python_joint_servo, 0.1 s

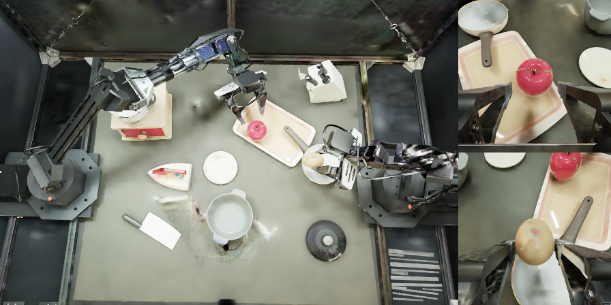R joints -17 -46 73 2 20 -1, 61 -238 105, 17 66 -73, 96 -28 -4, 41. L joints 36 55 -45 -49 92 105, 199 -65 75, -70 -36 -62, -47 88 3, 54. Camera -186 -8 1001, 28 1 -96, 2 -100 0
right.servo_j([-0.292, -0.809, 1.279, 0.029, 0.353, -0.015])
right.gripper.move(0.041)
left.servo_j([0.632, 0.955, -0.777, -0.860, 1.604, 1.829])
left.gripper.move(0.054)

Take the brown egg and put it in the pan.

right.servo_j([-0.359, -0.903, 1.285, -0.022, 0.584, 0.004])
right.gripper.move(0.035)
left.servo_j([0.641, 0.996, -0.829, -0.905, 1.643, 1.869])
